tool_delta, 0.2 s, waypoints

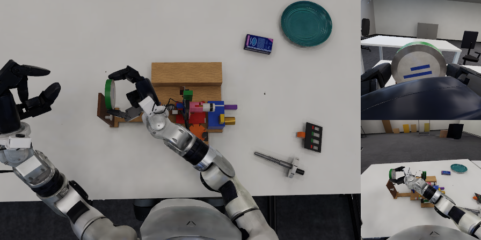R -172 624 209, -100 -8 -1, 0 -8 100, 75, tips -23 36 119, -26 126 120, -53 46 56. L -235 443 177, 80 16 57, -17 -87 47, 23, tips 7 68 123, 13 106 121, 51 52 62. Camera 832, 0 98 22, 100 0 0

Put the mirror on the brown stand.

R490497503500498503485i500500500 L500500500500500500506i500499500
